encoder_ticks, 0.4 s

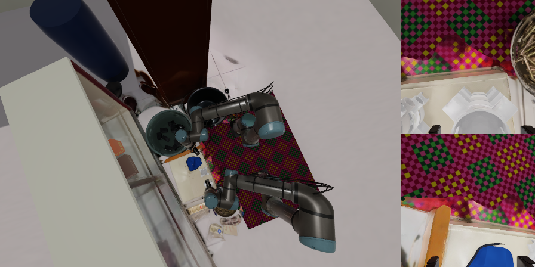R joints 78 -84 109 -101 -79 -29, 460 -160 355, -19 23 -95, -25 93 28, 76. L joints 64 -88 120 -121 -95 -25, 445 151 325, -5 -7 -100, 2 100 -7, 77. Camera 450 -31 1459, -6 -21 -98, -95 30 -1
2937,1089,3290,897,1147,1715,76,2771,1047,3415,668,966,1764,77

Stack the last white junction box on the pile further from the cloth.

2937,1089,3290,897,1147,1715,76,2784,1015,3316,801,967,1777,76
